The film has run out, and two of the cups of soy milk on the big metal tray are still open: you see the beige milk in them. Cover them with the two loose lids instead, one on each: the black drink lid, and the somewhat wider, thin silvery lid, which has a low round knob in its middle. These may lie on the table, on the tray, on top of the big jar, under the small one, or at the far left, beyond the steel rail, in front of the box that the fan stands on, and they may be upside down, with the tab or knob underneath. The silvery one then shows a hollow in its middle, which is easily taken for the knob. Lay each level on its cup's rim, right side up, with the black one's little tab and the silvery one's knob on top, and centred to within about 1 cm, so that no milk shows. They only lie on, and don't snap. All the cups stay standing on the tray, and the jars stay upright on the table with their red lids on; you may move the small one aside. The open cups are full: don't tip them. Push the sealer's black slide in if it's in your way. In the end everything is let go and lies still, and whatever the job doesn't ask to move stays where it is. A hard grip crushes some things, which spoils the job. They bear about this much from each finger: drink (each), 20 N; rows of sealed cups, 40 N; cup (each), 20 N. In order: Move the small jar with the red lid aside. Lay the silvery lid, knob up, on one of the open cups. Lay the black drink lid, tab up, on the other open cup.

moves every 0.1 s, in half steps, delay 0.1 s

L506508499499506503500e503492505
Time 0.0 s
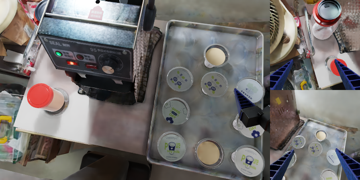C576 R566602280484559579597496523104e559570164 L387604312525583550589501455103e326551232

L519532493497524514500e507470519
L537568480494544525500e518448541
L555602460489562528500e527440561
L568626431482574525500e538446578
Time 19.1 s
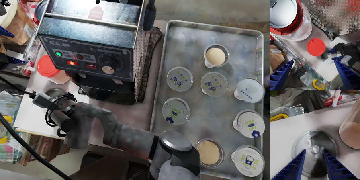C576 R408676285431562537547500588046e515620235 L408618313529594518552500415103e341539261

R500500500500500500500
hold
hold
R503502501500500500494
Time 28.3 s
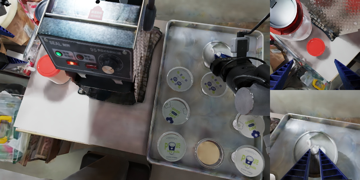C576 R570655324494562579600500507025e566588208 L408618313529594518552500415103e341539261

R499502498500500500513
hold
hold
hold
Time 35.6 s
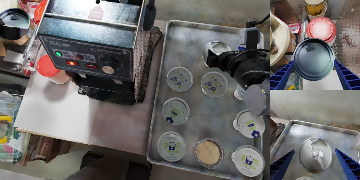C576 R570643324494561579600500507102e569581206 L409602322506582557597507479096e346529261

L468428416500468512500
L469428418500468512500
L467428419501466509500
L485456455501482506500
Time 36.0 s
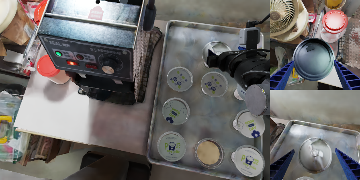C576 R570643324494561579600500507102e569581206 L401588303485583554599515505096e348523258

L499484491
hold
hold
hold
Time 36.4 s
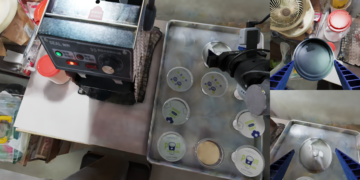C576 R570643324494561579600500507102e569581206 L400585300481582554598517509096e350520257

L499500498e496502498
L495508496495498496500e492506495
L491518494490494492500e485510490
L486528492488488488500e479514489
L483536487485486486500e475518485
L484546482480484482500e470524481
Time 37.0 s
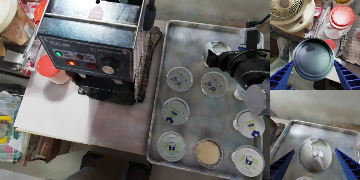C576 R570643324494561579600500507102e569581206 L397589298483587547598512514096e346523255

L487552478477480477500e465530477
L491556473473478472500e461538474
L497560469472476465500e459544471
L505562466470474462500e458552469
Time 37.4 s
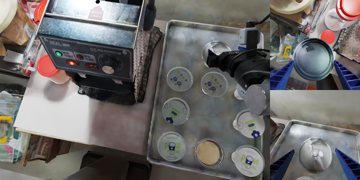C576 R570643324494561579600500507102e569581206 L396600293495596529596497527096e339530250

L515564463468474459500e461556467
L527562463468472454500e463562466
L537560461466470451500e465574465
L554554462467468445500e468584466
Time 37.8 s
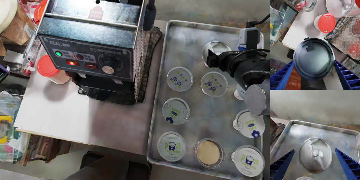C576 R570643324494561579600500507102e569581206 L400612286522597508585476548096e331541243

L563546464467468445500e474586464
L569538467466468444500e482588466
L577532472466468444500e490592468
L582526474464468445500e499594471
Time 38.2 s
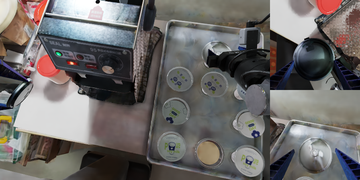C576 R570643324494561579600500507102e569581206 L414621279559580496557462573096e327560236

L588520475464470445500e505596474
L590516478463472447500e513596476
L591510477463474450500e522594478
L591504477462476453500e527590479
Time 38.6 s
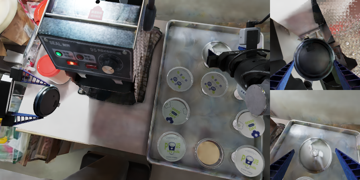C576 R570643324494561579600500507102e569581206 L432625274587550495524467591096e328579230

L592502475462478457500e533584480
L591500473462482460500e536580483
L588498468462486464500e540574485
L585496467465488470500e543566486
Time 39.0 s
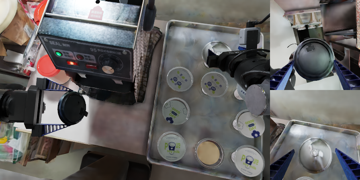C576 R570643324494561579600500507102e569581206 L451624269598520500502490599096e335596226

L583492464467492473500e542558489
L577492461469494476500e541552491
L569490460471496480500e540544492
L561490461475500482500e536538494
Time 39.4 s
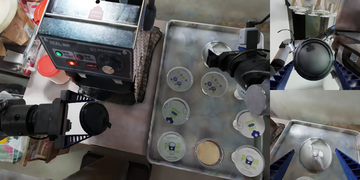C576 R570643324494561579600500507102e569581206 L467623262600502504496513599096e343608224

L552490466480500486500e533530496
L542492472485500490500e526522496
L529492478489502493500e520516498
L516496488493502497500e511510498
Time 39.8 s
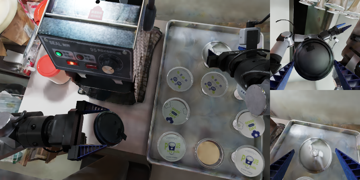C576 R570643324494561579600500507102e569581206 L477621255600493504498527596096e349614223

L507500496e504504500
hold
hold
hold
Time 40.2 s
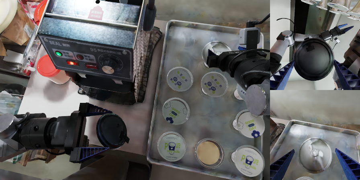C576 R570643324494561579600500507102e569581205 L479620254600492503499529596096e350615223

hold
R490500495498500504500e500500496
R456502478494496513500e501500486
R409500454490490527500e501500471
R369494430485484537500e501498460
R339480408481478542500e499496452
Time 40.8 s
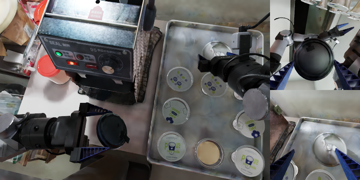C576 R557643317481564575598515511102e569581202 L479620254600492503499529596096e350615223

R317464384478470544500e498492447
R307448359475464543500e498486443
R311436338475458541500e495482442
R325428327475456536500e495480445
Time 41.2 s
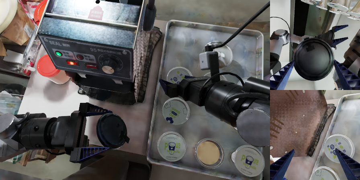C576 R519635291445563555583549526102e568579191 L479620254600492503499529596096e350615223

R350430329476458531500e494478452
R379434346480462524500e495478461
R414450377484470517500e495482473
R452470424492480510500e497488483
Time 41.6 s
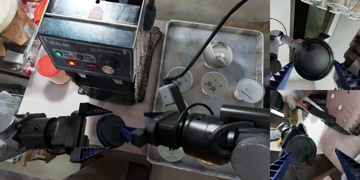C576 R490621259421555526561570537102e567575182 L479620254600492503499529596096e350615223

R483488468496492505500e499494494
R498498492
hold
hold
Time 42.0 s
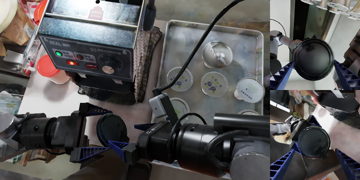C576 R485618252418553520556573539102e567574180 L479620254600492503499529596096e350615223

hold
R496502500
R490504503501498497500
R487504506
R487504506
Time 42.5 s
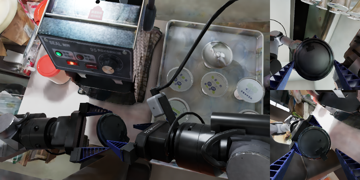C576 R484619252418554520557572539102e567574182 L479620254600492503499529596096e350615223

R490504503
R492504502
R492504502
R491502505
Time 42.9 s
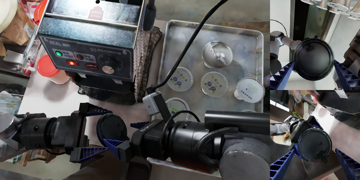C576 R482619253418554520557572539102e568574184 L479620254600492503499529596096e350615223

R492504502
R493506500
R492508498
R493506500
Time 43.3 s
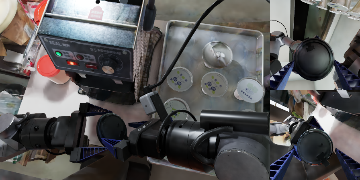C576 R481620253418554520557572539102e568574185 L479620254600492503499529596096e350615223

R493506500
R493506500
R492506498
R492506498
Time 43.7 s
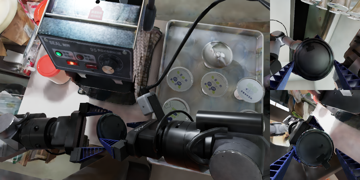C576 R479621253418554520557572539102e568574186 L479620254600492503499529596096e350615223

R495504499500500500494
R498502501500500500494
R500500500500500500488
R500500500498500501488
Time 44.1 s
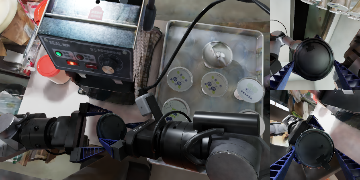C576 R479622253418554520557572539097e568574186 L479620254600492503499529596096e351615223

R500500500498500501488
R500500500500500500494
R499500498500500500494
R500500500500500500494
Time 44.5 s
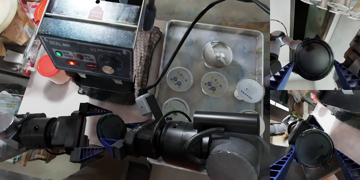C576 R479622253418554520557572539096e568574186 L479620254600492503499529596096e351615223

R500500500500500500504
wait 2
L500500500500500500514
L500500500500500500508
L500500500500500500506
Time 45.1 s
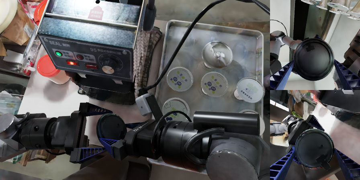C576 R479622253418554519557572539096e568574186 L479620254600492503499529596100e351615222

hold
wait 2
L493500500
L488502500
L486502499
